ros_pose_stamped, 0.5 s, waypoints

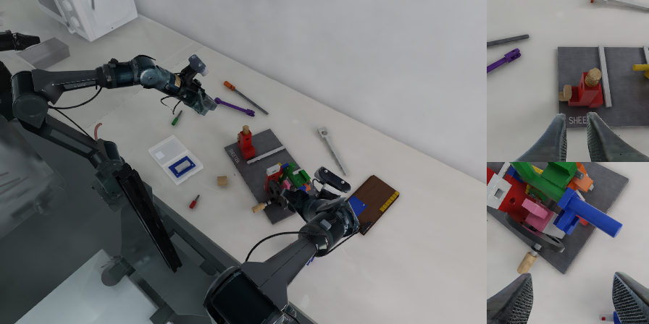R 237 -218 177, 34 42 -84, 27 -90 -34, 59. L 299 176 241, 61 -31 -73, -35 -93 10, 17. Camera -153 -356 907, 44 39 -81, 67 -75 0
right_pose: {position: {x: 0.2369, y: -0.2181, z: 0.1769}, orientation: {x: -0.954, y: -0.100, z: -0.198, w: 0.201}}
right_gripper: {position: 0.0592}
left_pose: {position: {x: 0.2985, y: 0.1755, z: 0.2406}, orientation: {x: 0.918, y: -0.146, z: 0.351, w: 0.110}}
left_gripper: {position: 0.0172}

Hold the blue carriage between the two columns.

right_pose: {position: {x: 0.1918, y: -0.2659, z: 0.1429}, orientation: {x: -0.953, y: -0.143, z: -0.244, w: 0.107}}
right_gripper: {position: 0.0598}
left_pose: {position: {x: 0.2948, y: 0.1900, z: 0.2578}, orientation: {x: 0.926, y: -0.157, z: 0.335, w: 0.080}}
left_gripper: {position: 0.0170}
